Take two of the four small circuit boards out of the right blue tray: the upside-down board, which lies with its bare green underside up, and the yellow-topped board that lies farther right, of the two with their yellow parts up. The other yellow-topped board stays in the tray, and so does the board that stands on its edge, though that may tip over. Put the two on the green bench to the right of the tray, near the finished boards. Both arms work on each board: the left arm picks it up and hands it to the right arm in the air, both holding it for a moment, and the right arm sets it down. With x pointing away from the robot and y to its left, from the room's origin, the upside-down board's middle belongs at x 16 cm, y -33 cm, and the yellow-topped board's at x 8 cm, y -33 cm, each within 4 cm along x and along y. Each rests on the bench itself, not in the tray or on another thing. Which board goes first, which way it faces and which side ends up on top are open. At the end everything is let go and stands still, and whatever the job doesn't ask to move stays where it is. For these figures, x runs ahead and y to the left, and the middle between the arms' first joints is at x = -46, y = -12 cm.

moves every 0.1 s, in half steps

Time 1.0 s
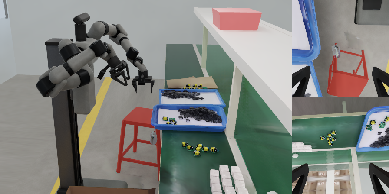C521 R477632645553584497509498600090e389626612 L496681748503600499401503511090e449596810

R500508502502500500467 L507502493500510500462
R500518504506500501467 L510502485500520500462
R501528506510498501480 L520502476502530500475
R499534506512498501500 L525502469502538500500
R497536508514496502500 L532502462502540500500e529490475
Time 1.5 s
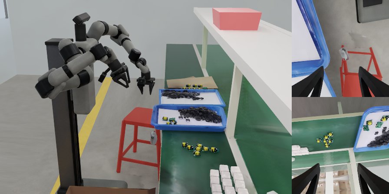C521 R478636645554584503508491599056e387628613 L501683743503600498405503532050e452597808

R499536508516496502500 L532504462502540502500e533492472
R499536510516496502500 L536498458502540500500
R499534510518498502500e495536511 L538498458502540498500
R501534510518498502500e499540512 L538502460502540500500
R505528508516498498500 L536504460502540500500
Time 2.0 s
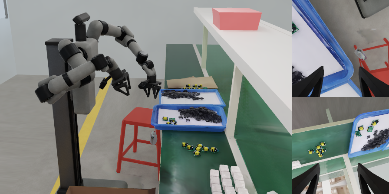C521 R479645647551585517507477597056e386634615 L508685734501600498420502560050e459598802

R505524512516496498500 L534504458502540500500
R501530514518496500500 L532504458502540500500
R504530516518496500500 L532506460502540500500
R504530516518496500500 L532508460502540502500
R506528515516496500500 L530510461502540502500
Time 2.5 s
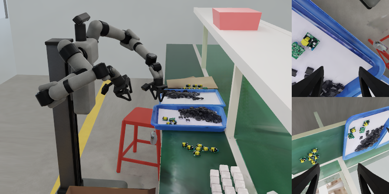C521 R481652649550580531505461592056e385640617 L519686724501600498448502585050e468603794

R506526515516496500500 L532510458502540500500
R508526517518496500500 L530510459502540500500
R508526519518496500500 L532510460502540500500
R508524517518496500500 L530512461502540500500
R510522517518496500500 L530514461504540500500
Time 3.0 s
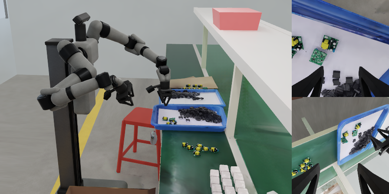C521 R483659653548575545503448585056e386645619 L528689715500600497479503598050e475610782

R512522517518496500500e513530513 L530516459504540502500
R514520517518498500500e514530515 L530516457502540500500
R516518514518498498500 L528520459502540500500
R516516514518498498500 L524524457500540500500
R509510509512498499500 L513516468500526500500
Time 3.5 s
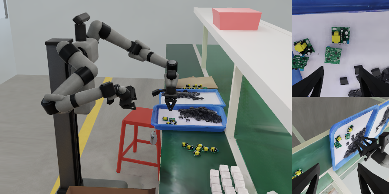C521 R486665657546569556501436577056e389651621 L536694707500600500511501599050e481615765

R509506511512498499500 L505516473500518500500
R512510515514498499500 L508520479500518500500
R509512513512498501500e506504501 L508520485500514500500
R509506511510498499500e506500497 L500516484500510500500
R511508511510498501500 L501512490
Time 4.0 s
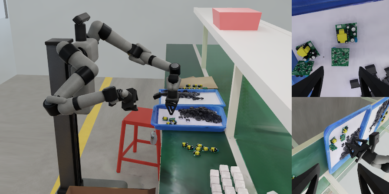C521 R488667659545564562499430572056e391653622 L537697704499600500522500598050e483618757

R511508511510500501500 L501510494
R511504507508502499500 L500510498
R509500505506502499500 L500506498
R509502505508502499500 L502502496
R511500507508500499500 L502502498
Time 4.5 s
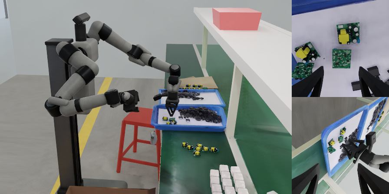C521 R490670661544560567500426567056e393654622 L537700703500600500522500598050e483619755

R509502509508500499500e506500499 L500504498
R507500505506500499500 L500504498
R504500504
hold
hold
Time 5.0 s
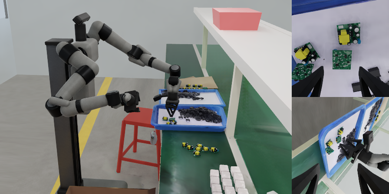C521 R491670662544558569500424565056e394654622 L537700703499600500522500598050e483619754

hold
hold
hold
hold
L500508500
L502518502
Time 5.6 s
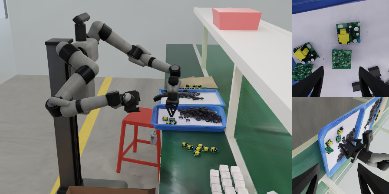C521 R491670662544558569500424564056e394654622 L538701703500600500523500597050e483620754

L500528500
L496534500498500502500
L494530499
L496526498
L498520498
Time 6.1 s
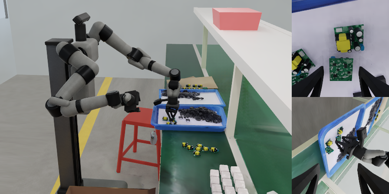C521 R491670662544558569500424564056e394654622 L538707703500600499523501597050e482623751

L498516498
L498510498
L498506500
Re497490492 L498504500500500502470
Re497490492 L498502502500500502470
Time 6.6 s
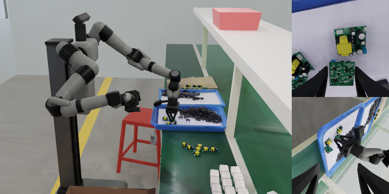C521 R491669662544557569500423564056e394653621 L538709703500600499523501597035e482624750

R498504498 L498502500500500500482
R498504498 L498502500500500500490
L498502500500500500490
L502502504500500500490
L502502504
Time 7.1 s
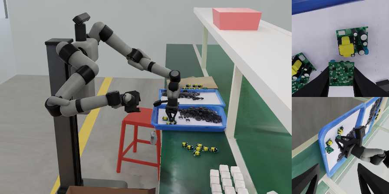C521 R491670662544558569500423564056e393653621 L538709702500600499524501597031e482624750

hold
L498496502
L498490500
L500480500494492499490
L504474504490486497490
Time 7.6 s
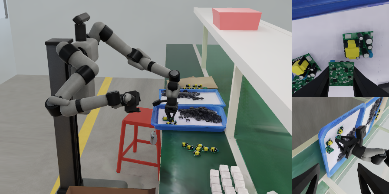C521 R491670662544558569500423564056e393653621 L536707701498600494521506598031e482624754

L509470511484476498490
L510474515480470498490
L505476512478470498490
L501480510476470501490
L497482508476472505490
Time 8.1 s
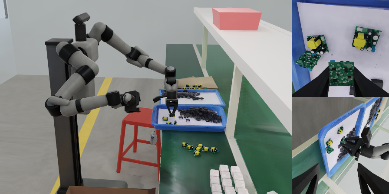C521 R491670662544558569500423564056e393653621 L537700701502597474496526597031e478625771

L499480506474472505490
L498476502473472507490
L496476500471472507490
Re497490492 L496478502473472509490
Re497490492 L496478502473472509490
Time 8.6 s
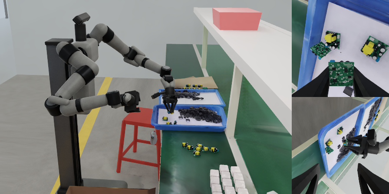C521 R491670662544558569500423564056e393652621 L535695701504588453471546584031e473627782

R506502503504500500500 L498476500471474509490
R511504507508500499500 L498474498471474511490
R516508514514500501500 L496476500471474513490
R524508514516500500500 L496474498471476513490
R528510517520500500500 L496476498471478515490
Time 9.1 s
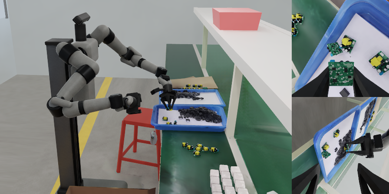C521 R493672666542552574499418558056e396654621 L533689700506575434448559562031e467630790

R530506515520500500500 L496476498471478515490
R530506517522500500500 L494476497471478515490
R530504517520500500500 L492476497472478517490
R528504519520498500500 L492478499470480519490
R528502519520498500500 L494476499470482519490
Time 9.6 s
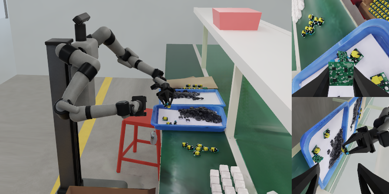C521 R500675671541539583499410543056e403658624 L531684699509557418429561535031e463632795

R528502519520498500500e531506505 L492478497472482519490
R526502521520498500500e531504505 L489476493470484519490
R530502519520498502500 L489478495470486521490
R532500519520500502500 L490480497470486521490
R530498519520498500500 L487478493470488521490
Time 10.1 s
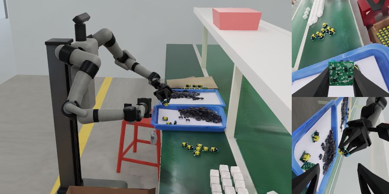C521 R506676677539525589499404527056e411661627 L527680697511537408414551510031e458636798

R528498519522498500500 L487478491470490521490
R526498521522498502500 L487480491470490523490
R527496523520496502500e535502510 L487480491468492524490
R526496521520496500500e537500510 L487480489468494524490
R526496515518498500500 L489484491472494521490
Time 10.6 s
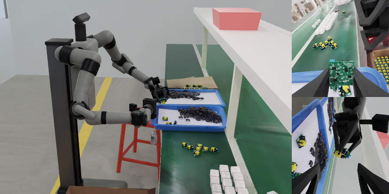C521 R513675682536510593500401510056e419663632 L523676695512515402405531493031e454641798

R519496510512500501500 L491486491481498514490
R511498513508498501500 L493488491483500512490
R511498509508498501500 L495486488481500512490
R511500509508498501500 L493490489481500512490
R507500507 L495496494487500509490
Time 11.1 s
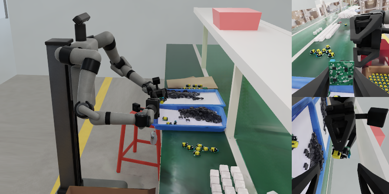C521 R516675685535504594500400504056e424664635 L521675693513502401402517488031e452646796

R507500505504500500500 L497492494485500512490
R507502505504500502500 L499488492481502514490
R507502507506500501500 L497492490479502514490
R505500506 L499494492481502514490
R504500504 L501494492481502514490
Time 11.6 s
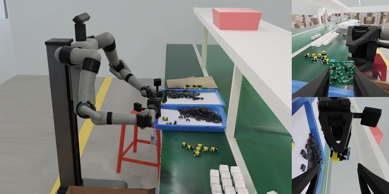C521 R518674686536501593500400501056e426664636 L521674692513489401401502487031e451650794

L504492496489502507490
L502492498
L502492500
R498504500 L502492500
L502494500
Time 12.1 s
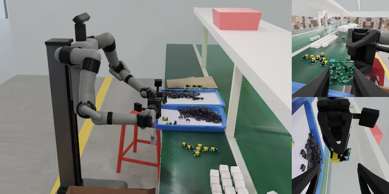C521 R518674686535501594500400501056e426664637 L521674692513486402401499487031e450651792

L502494500
L502494500
hold
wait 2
R503498512
R506494521
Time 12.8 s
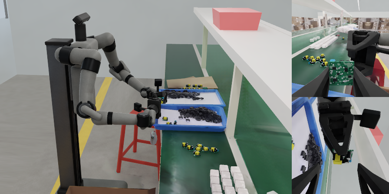C521 R518675688534501594501400501056e426664637 L521673691513485402401499487031e451651792

R509492527
R512492523
R512490521502500498500
R510490515
R509492511
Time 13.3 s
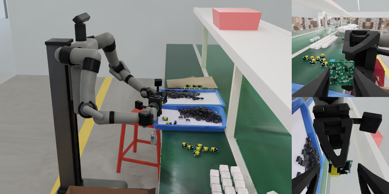C521 R519674693533500594500400500056e428665639 L521673691513485402401499487031e451651792

R509498509
R509500511
R511500509
R508500503
R509500505
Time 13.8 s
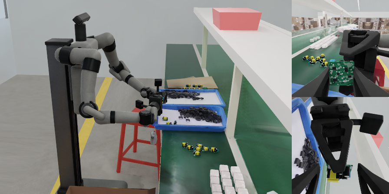C521 R520673695533499594500400499056e428665640 L521673691513485402401499487031e451651792

R509500505
R509500505
R508500501
R506500499498502500465
R506500499498502500465
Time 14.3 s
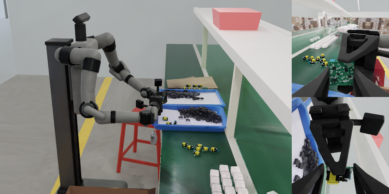C521 R520673696533499594500400499038e429665640 L521673692513485402401499487031e451651792

R506500499498502500478
R506502497498502500487
R506502497498502500487
R504502498500502500487
R504502498
R504502498
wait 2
L500500500500500500522
L500500500500500500522
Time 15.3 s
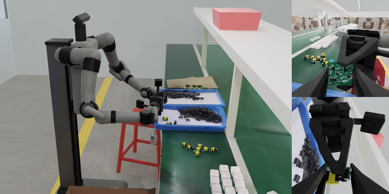C521 R521674696534500594500400500034e429665640 L521673692513486402401499487043e451651792

L500500500500500500517
R494494503
R494494503
R496496500
hold
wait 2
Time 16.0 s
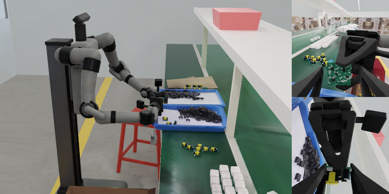C521 R521674695534500594500400500034e429665640 L521673692513486402401499487052e451651792

R501500490 L499502506
R504500477 L499502512
R513498456490502501490 L500504518506504495500
R520500446480504502490 L501506524511508491500
R531502432468506501490 L503506524520514484500
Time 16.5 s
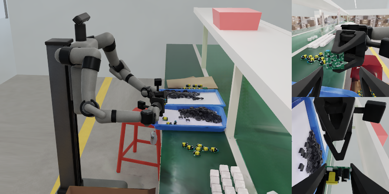C521 R523674688535508593501400508034e431661636 L520674694507489401400503492052e451650794

R537504432462508502490 L507506525526516481500
R525502455474506503490 L508504517517510488500
R532502456474508501490 L512508515519510488500
R541512447466510504490 L509518513525514485500
R532508456476508503490 L511510509517510488500
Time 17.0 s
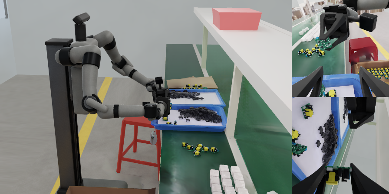C521 R531675675540532586504406534034e435653629 L521676698496506400402517505052e455644795

R536502458474506501490 L512506503517512488500
R541516451466508504490 L514512499522516484500
R532512464474506503490 L514504499517510488500
R538504462476506499490 L515500494515510488500
R545520455468508501490 L513512495523514486500
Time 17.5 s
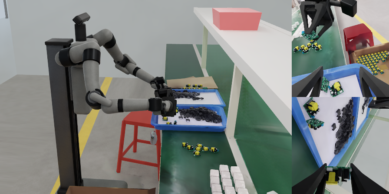C521 R539678664543552574508416554034e441646626 L523678697486522403405525519052e460641793

R533518468476506503490e524468495 L512508495517510488500
R538508476476504501490e528468499 L513500493515512486500
R546522461468508501490 L513510493522516484500
R536516464476508501490 L512508495517510488500
R538514478476506499490 L511498491515510488500
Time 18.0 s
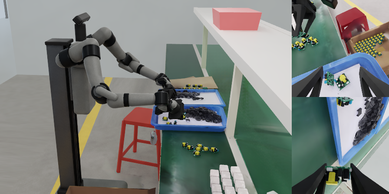C521 R548682656545568558512431572034e448639627 L526680696480538410411532533052e465638789

R541536471468506501490 L511510491523514486500
R532528478476506503490 L509506493517512488500
R533522484478506500490 L511500491515512486500
R540540476468508499490 L511512493523514486500
R528534483476506501490 L509508493517510488500
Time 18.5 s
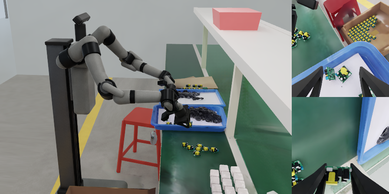C521 R555691649546581536517451586034e454636632 L528682694475554420419535548052e469635784

R523538491478504500490 L509500487515512486500
R528552481468508501490 L509510491522516484500
R519540494478506500490 L507508493517512490500
R512536503478504500490 L507502489515512488500
R515548490466508502490 L509512493522516484500
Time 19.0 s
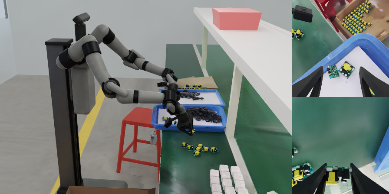C521 R559702645547587515523472593034e458636636 L530685692474569432429534562052e473632779

R511552493458508502490 L509514489526520481500
R507544507462506502490 L510506483524520479500
R502532502468506501490 L508510485526520479500
R504520504474506501490 L507514489526520481500
R507510505486504499490 L507514489526520481500
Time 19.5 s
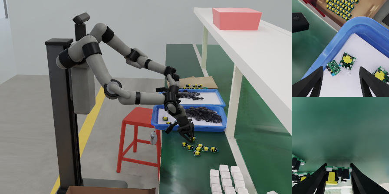C521 R560711644544589487528500596034e459639641 L532689690477586454446528580052e478628771

R507506507 L509514491526518481500
R504504502500500498516 L507516491526518481500
R500504500500500498516e501488494 L505516491526520481500
R502502502500500498513e501486492 L503516494526520481500
L504516496526520479500
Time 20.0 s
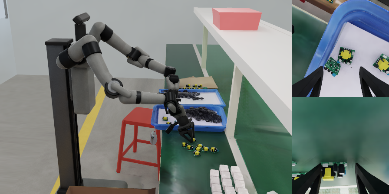C521 R561711646545588486528501596048e460638641 L533694688487597479464515592052e480624763

R499484494 L504516498526520479500
R498472496 L504518500526520481500
R497446494 L504516500522516484500
R494440499 L504514498517512488500
R496458496 L504508500509506493500
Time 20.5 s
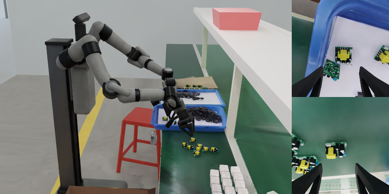C521 R560701645545588486529500596048e457637637 L533698687498600497478502598052e481623757

R493470487498500500508 L504506504
R486474483498500502508 L502506504
R490470479498500500505 L502506502
R492476483 L500506500
R493486489 L500504498
